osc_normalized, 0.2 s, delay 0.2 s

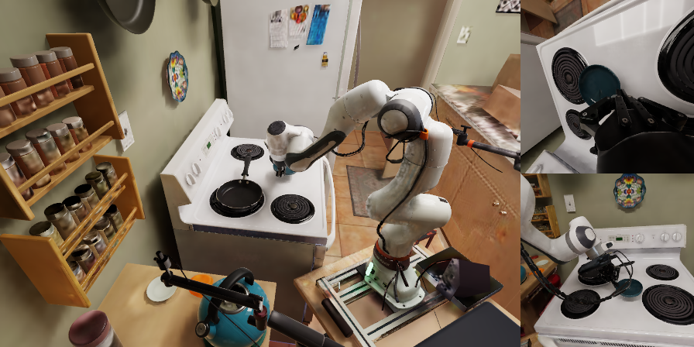R 526 170 67, 32 -30 -90, -68 59 -44, 7. Camera -442 732 847, 74 -34 -58, -41 -91 0

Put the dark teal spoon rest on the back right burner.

[0.162, -0.051, 0.004, -0.002, 0.001, 0.144, 1.00]
